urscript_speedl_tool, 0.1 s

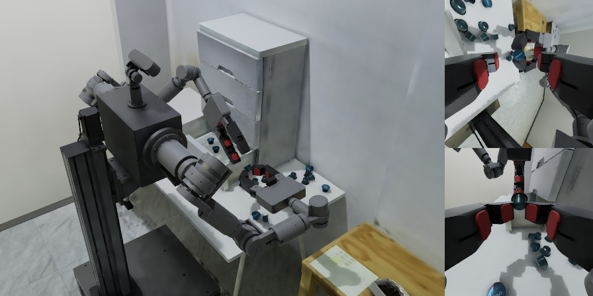R 112 1145 1488, -53 13 83, 84 -6 55, 3. L 79 1089 1533, 47 59 -66, 22 -80 -55, 106. Camera 1316, 0 56 83, 100 0 0

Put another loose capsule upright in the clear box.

speedl(in_tool([0.000, 0.000, 0.000, 0.00, 0.00, 0.00]), a=5) # right
rq_move(255) # right
speedl(in_tool([0.020, -0.007, 0.091, 0.01, 0.01, -0.02]), a=5) # left
rq_move(1) # left
